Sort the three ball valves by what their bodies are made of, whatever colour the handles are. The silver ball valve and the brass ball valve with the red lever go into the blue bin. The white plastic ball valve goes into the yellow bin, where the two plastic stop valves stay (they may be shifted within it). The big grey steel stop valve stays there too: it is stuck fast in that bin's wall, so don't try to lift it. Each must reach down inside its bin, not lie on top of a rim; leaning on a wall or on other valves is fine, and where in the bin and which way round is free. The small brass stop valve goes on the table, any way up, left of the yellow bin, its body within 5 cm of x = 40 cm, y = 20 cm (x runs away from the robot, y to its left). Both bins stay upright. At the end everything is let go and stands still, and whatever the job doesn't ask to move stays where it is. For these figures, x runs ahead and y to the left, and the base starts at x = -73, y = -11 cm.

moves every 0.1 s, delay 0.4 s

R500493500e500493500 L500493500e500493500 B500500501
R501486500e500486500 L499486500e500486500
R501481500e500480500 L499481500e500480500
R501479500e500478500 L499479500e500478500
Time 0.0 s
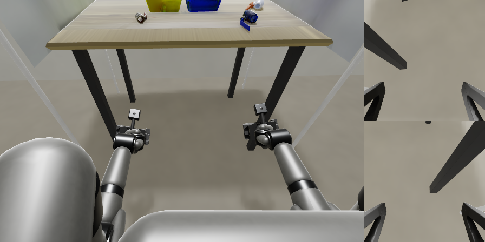C546 R586654388511563577598481502089e577604269 L449659385489566574598518499089e458605267

R500478500e500478500 L499478500e500478500
R500478500e500478500 L499478499e500478500
R500478500e500478500 L500478500e500478500
R500478500e500478500 L500479500e500478500
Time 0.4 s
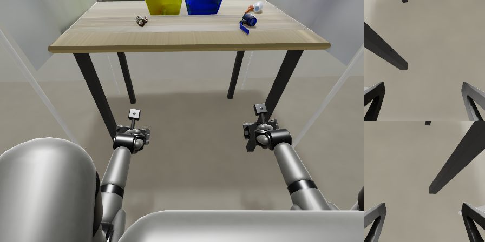C546 R586654388511563577598481502089e577605269 L449659385489566574598518499089e458606267

R501478500e500478500 L499478500e500478500
R501478500e500478500 L499478499e500478500
R500478500e500478500 L500478500e500478500
R500478500e500478500 L500478500e500478500
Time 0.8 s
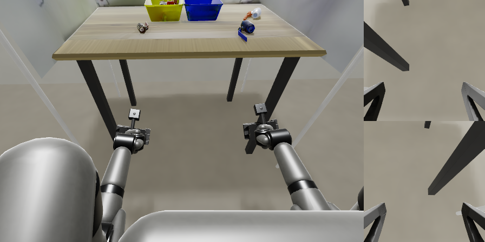C546 R586654388511563577598481502089e577605269 L449659385489566574598518499089e458606267

R500478500e500478500 L499478500e500478500
R500478500e500478500 L499478500e500478500
R500478500e500478500 L500478500e500478500
R501478500e500478500 L500478500e500477500
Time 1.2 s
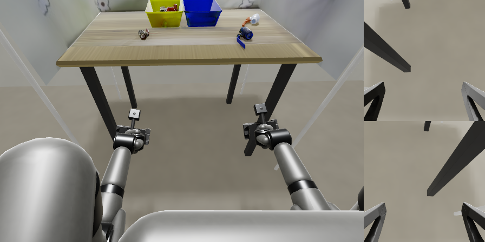C546 R586654388511563577598481502089e577605269 L449659385489566574598518499089e458606267

R501478500e500478500 L499478500e500477500
R500478500e500478500 L499478500e500478500
R500478500e500478500 L499478500e500478500
R500478500e500478500 L500478499e500478500
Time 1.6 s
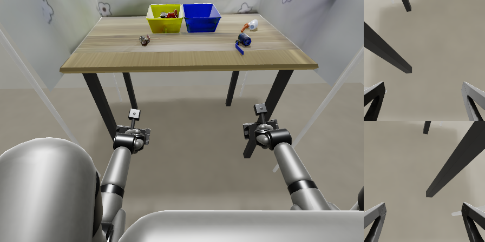C546 R586654388511563577598481502089e577605269 L449659385489566574598518499089e458606267

R500478500e500478500 L500478499e500477500
R500478500e500478500 L499478500e500477500
R500478500e500478500 L499477500e500478500
R500478500e500478500 L499478500e500478500
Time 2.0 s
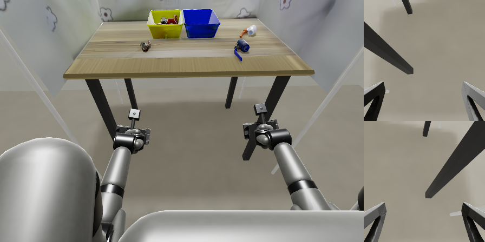C546 R586654388511563577598481502089e577605269 L449659385489566574598518499089e458606267

R500479500e500478500 L499478500e500478500
R500478500e500478500 L500478500e500478500
R500478500e500478500 L500478500e500478500
R500478500e500478500 L499478500e500478500
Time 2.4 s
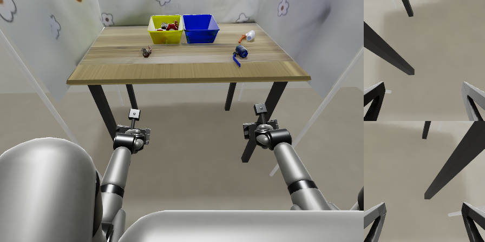C546 R586654388511563577598481502089e577605269 L449659385489566574598518499089e458606267

R500478500e500478500 L499478500e500477500
R500478500e500478500 L499478500e500477500
R500478500e500478500 L499477500e500477500
R500478500e500478500 L500478500e500478500
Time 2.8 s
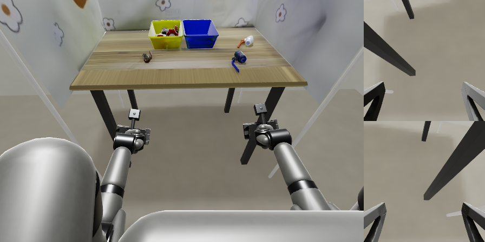C546 R586654388511563577598481502089e577605269 L449659385489566574598518499089e458606267

R500479500e500478500 L500478500e500478500
R500478500e500478500 L499478500e500478500
R500478500e500478500 L499478500e500478500
R500478500e500478500 L499478500e500478500
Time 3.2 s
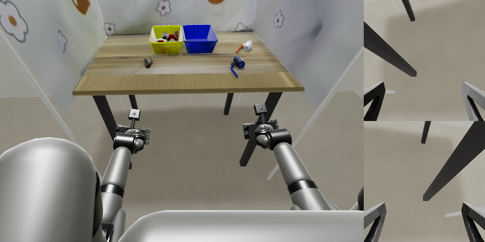C546 R586654388511563577598481502089e577605269 L449659385489566574598518499089e458606267

R500478500e500478500 L500478500e500478500
R500478500e500478500 L500478500e500477500
R500478500e500478500 L500478500e500477500
R500478500e500478500 L499478500e500478500
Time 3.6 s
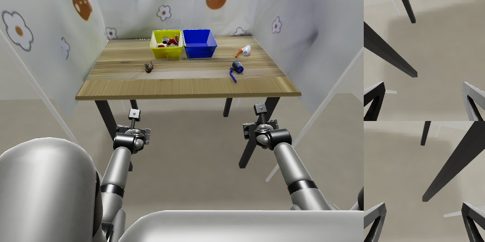C546 R586654388511563577598481502089e577605269 L449659385489566574598518499089e458606267

R500478500e500478500 L499478499e500478500
R500478500e500478500 L499479499e500478500
R500478500e500478500 L500478500e500477500
R500478500e500478500 L500478500e500478500
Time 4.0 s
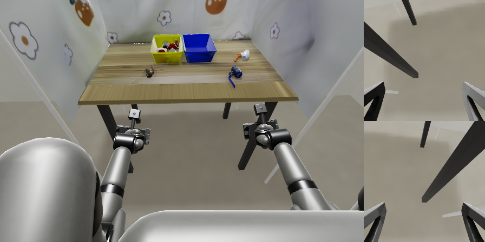C546 R586654388511563577598481502089e577605269 L449659385489566574598518499089e458606267

R500478500e500478500 L499478500e500478500
R500478500e500478500 L499478500e500478500
R500478500e500478500 L499478500e500478500
R500478500e500478500 L499478500e500478500
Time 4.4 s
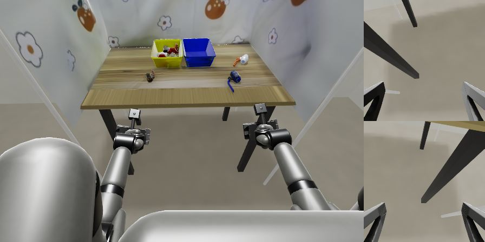C546 R586654388511563577598481502089e577605269 L449659385489566574598518499089e458606267

R500478500e500478500 L500478500e500477500
R500478500e500478500 L500478500e500477500
R500478500e500478500 L499478500e500478500
R500478500e500478500 L499478500e500478500
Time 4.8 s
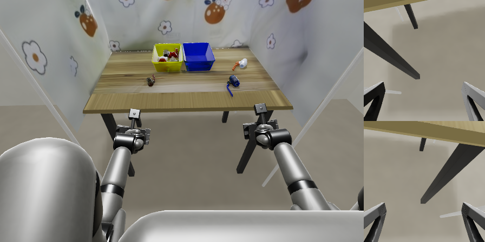C546 R586654388511563577598481502089e577605269 L449659385489566574598518499089e458606267

R500478500e500478500 L500478500e500478500
R500478500e500478500 L500478500e500478500
R500485500e500485500 L499486499e500485500
R500492500e500492500 L499493499e500492500
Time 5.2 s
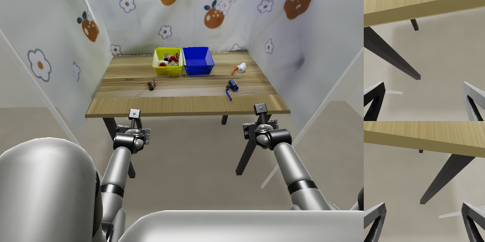C546 R586654388511563577598481502089e577605269 L449659385489566574598518499089e458606267

R500498500e500497500 L500497500e500497500
Re500498500 Le500498500
Re500499500 Le500499500
hold
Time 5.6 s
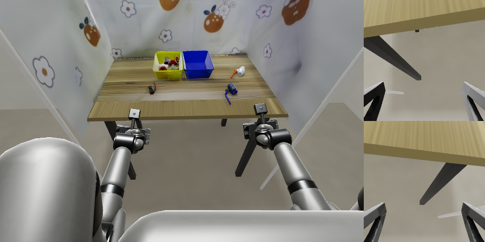C546 R586654388511563577598481502089e577605269 L449659385489566574598518499089e458606267

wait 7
R499496498496493499500 L500495499495507501485
R499493497492486498500 L500490499490513501485
R502487497488477496500 L498481499485521502492
R501484497486472495500 L498476500482526502500
R503482496484470495500 L496474499480529503500
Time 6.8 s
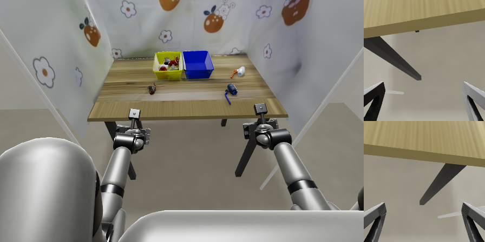C546 R586654388510564576598481503089e579604269 L449659384490567573598518497086e457605268

R505482495483470494500 L493473500479528504500
R507483495483470494500 L490475497479527509500
R508482496484470494500 L489473498482527513500
R507481497487470489500 L491473497484528514500
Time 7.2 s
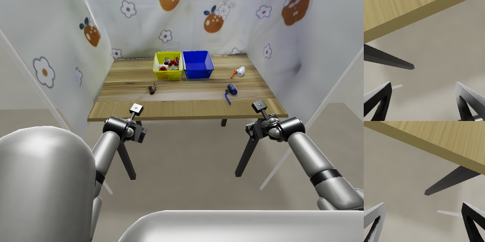C546 R584651386489576564590481539089e592595272 L452654383510582557592515463074e444595274

R505480497491469485500 L493475496485529515500
R503483495492469484500 L495477490485528515500
R504485492492470484500 L497479486486527514500
R504486490492470484500 L500480466492516508500
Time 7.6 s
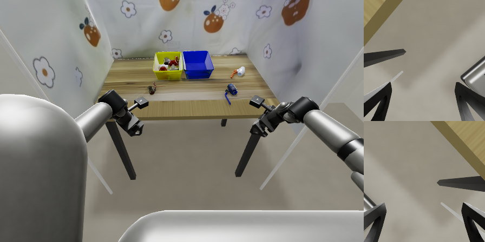C546 R584646383473590534563490577089e602577281 L452647380516596524567507427074e434573287

R502487489492469484500 L501481447497504503500
R502487481493473485500 L499489433
R499487473494478487500 L496498430
R496488456497488493500 L499501429
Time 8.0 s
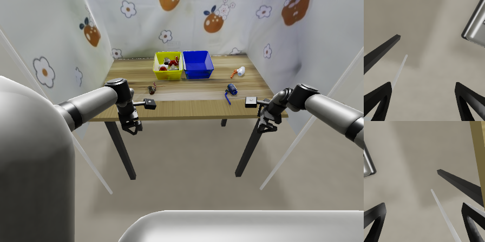C546 R583641380482598513522491597089e604565287 L452639374502600501534501406074e433558292

R495489442499496498500 L502500430
R497494434 L501499434
R499500431 L501499436
R496501431 L500500450
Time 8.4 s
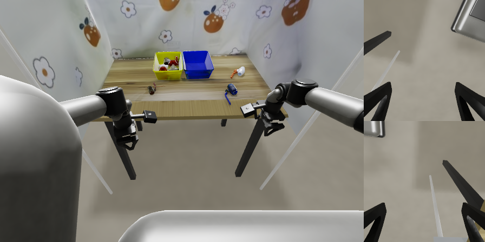C546 R582636371499600501486499599089e607556286 L455634350501600500532500405074e421549280

R494499433 L499500463
R495498437 L497500482
R495498439 L498500492e502487500
R497498453 L498500498e503488503
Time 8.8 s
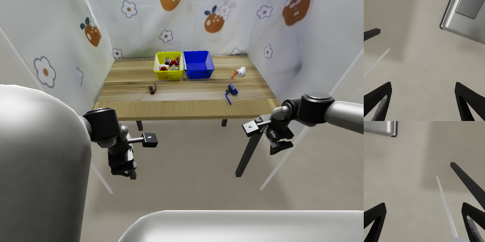C546 R578634346500600501483499599089e617546273 L458634325501600500532500405074e414543268

R499499466 L499497505
R501500484 L501496509503501500500
R502499496e498493500 L500499503
Re498495502
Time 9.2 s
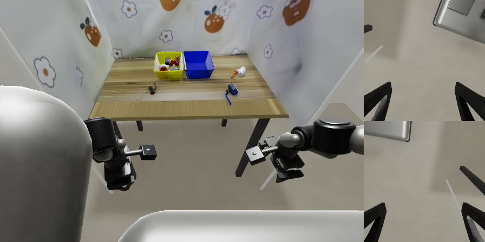C546 R574633322499600500483500599089e621537263 L457635316500600497533497406074e413539265

R501498503
R498497504
R499499502
hold
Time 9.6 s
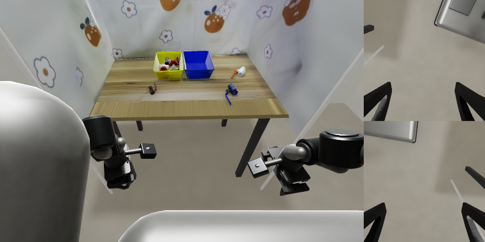C546 R574634314500600499484501599089e621533260 L457634318500600499533499406074e413538265

hold
hold
hold
hold
